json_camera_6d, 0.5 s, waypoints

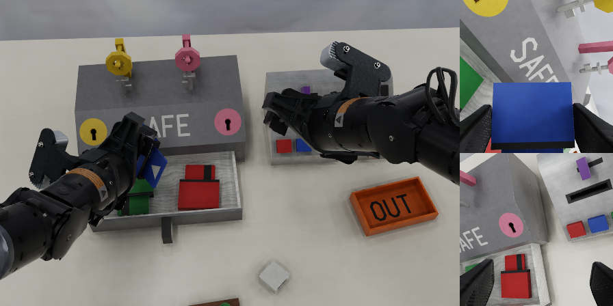R 90 -34 690, -35 -2 94, 87 37 33, 74. L -129 1 715, 28 -32 91, 42 -81 -41, 63. Camera 729, 0 -55 -84
{"right": {"position": [0.090, -0.034, 0.690], "rotation": [0.355, -0.928, 0.111, 0.866, 0.371, 0.335], "gripper": 0.074}, "left": {"position": [-0.129, 0.001, 0.715], "rotation": [-0.866, -0.492, 0.091, 0.416, -0.810, -0.413], "gripper": 0.063}}

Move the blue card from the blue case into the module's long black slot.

{"right": {"position": [0.011, -0.009, 0.654], "rotation": [0.589, -0.777, 0.222, 0.594, 0.602, 0.533], "gripper": 0.075}, "left": {"position": [-0.118, -0.005, 0.696], "rotation": [-0.954, -0.167, 0.251, -0.003, -0.826, -0.564], "gripper": 0.022}}
